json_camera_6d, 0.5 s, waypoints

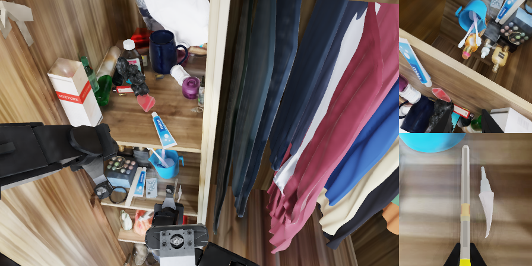R -102 269 1052, 5 -13 99, 99 9 -4, 7. L -207 35 648, 18 7 98, -90 41 13, 25. Camera 983, 3 -66 -75
{"right": {"position": [-0.102, 0.269, 1.052], "rotation": [0.086, -0.988, -0.130, 0.995, 0.092, -0.041], "gripper": 0.007}, "left": {"position": [-0.207, 0.035, 0.648], "rotation": [0.395, 0.909, -0.133, -0.901, 0.411, 0.135], "gripper": 0.025}}

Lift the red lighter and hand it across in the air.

{"right": {"position": [-0.104, 0.266, 1.049], "rotation": [0.085, -0.987, -0.137, 0.995, 0.090, -0.034], "gripper": 0.024}, "left": {"position": [-0.207, 0.035, 0.648], "rotation": [0.394, 0.909, -0.135, -0.902, 0.411, 0.134], "gripper": 0.026}}
